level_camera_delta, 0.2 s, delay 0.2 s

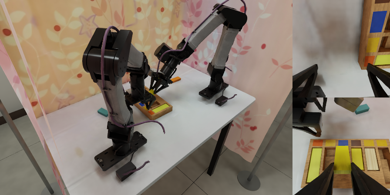R 37 517 771, -56 72 -42, -59 0 80, 28. L -32 546 641, 3 100 0, 83 -2 56, 90. Camera 608, 0 59 81, 100 0 0

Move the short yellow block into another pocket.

R522478482482501523489 L510498494503495498500
